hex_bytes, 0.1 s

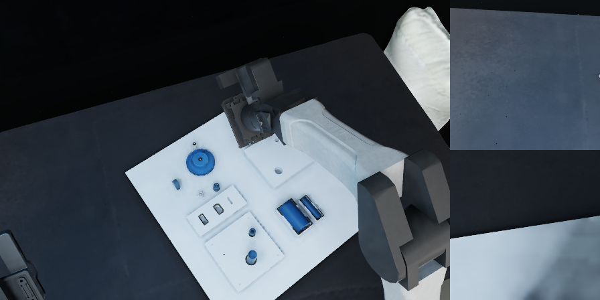R 58 730 413, -25 84 49, 89 0 46, 40. L -294 547 79, -27 69 67, 92 -1 38, 74. Camera 755, 1 89 46, 100 -1 0

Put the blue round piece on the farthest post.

8008008008008008007F8800800800800800800009
